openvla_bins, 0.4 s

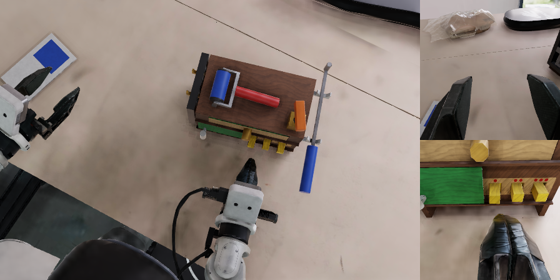R 65 43 793, 25 -86 45, 97 25 -5, 0. L -223 -83 722, 58 -74 36, 81 58 -12, 50. Camera 832, 0 -19 -98

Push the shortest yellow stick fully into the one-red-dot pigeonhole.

128 128 128 128 128 128 0 128 128 128 128 128 128 157
